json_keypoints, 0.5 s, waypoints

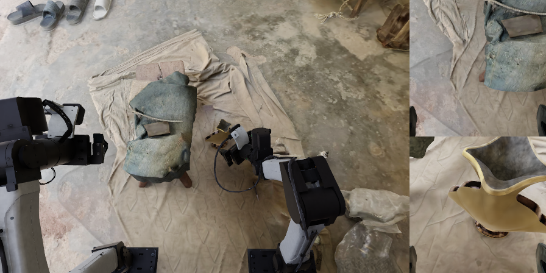R 412 -102 174, 55 54 -64, 67 -74 -5, 98. L 272 295 491, 47 0 -88, 1 -100 0, 98. Camera 56 -10 1031, 41 1 -91, 1 -100 0
{"right": {"points": [345.3, -167.2, 250.0, 372.4, -58.7, 176.8, 450.7, -146.1, 170.5]}, "left": {"points": [215.7, 294.5, 597.0, 272.4, 235.9, 491.0, 271.8, 354.1, 491.2]}}

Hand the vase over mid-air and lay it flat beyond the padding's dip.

{"right": {"points": [327.9, -124.6, 257.5, 408.7, -42.7, 194.5, 441.0, -143.6, 193.8]}, "left": {"points": [215.8, 294.5, 597.0, 272.5, 235.9, 491.0, 271.8, 354.1, 491.2]}}
